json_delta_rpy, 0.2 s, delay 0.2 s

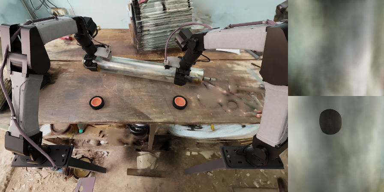R 392 -169 42, 16 16 -97, 97 -22 13, 91. L 481 255 44, 7 -22 -97, -97 21 -12, 91. Camera -82 2 565, 55 1 -84, 1 -100 -1

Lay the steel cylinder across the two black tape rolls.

{"right": {"position": {"x": -0.6, "y": -0.3, "z": 17.3}, "rotation": {"roll": 0.0, "pitch": 0.4, "yaw": 0.0}, "grip": 0.75}, "left": {"position": {"x": -1.5, "y": -1.4, "z": 15.2}, "rotation": {"roll": -0.1, "pitch": 0.2, "yaw": -0.3}, "grip": 0.75}}
